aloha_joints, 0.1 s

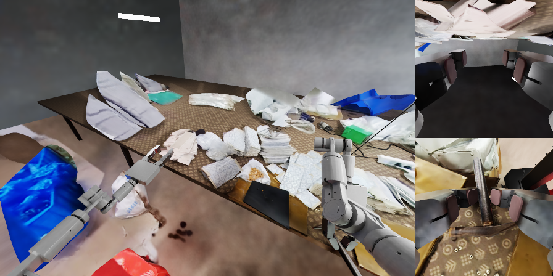R joints 150 -79 -60 -43 143 -134 -30, 279 -585 22, -59 10 -80, 16 99 1, 24. L joints -97 -74 106 -80 -146 14 -53, 828 287 131, 92 -40 2, 40 92 1, 101. Torso joints 255. Base. Camera 57 1 771, 82 -1 -58, -1 -100 0
[-1.697, -1.284, 1.858, -1.395, -2.548, 0.236, -0.919, 0.99, 2.611, -1.378, -1.041, -0.757, 2.493, -2.343, -0.527, 0.23, 0.255, 0.000, 0.000, 0.000]

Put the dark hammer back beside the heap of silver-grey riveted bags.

[-1.697, -1.284, 1.858, -1.395, -2.548, 0.236, -0.919, 0.99, 2.606, -1.377, -1.039, -0.759, 2.495, -2.339, -0.525, 0.54, 0.255, 0.000, 0.000, 0.000]
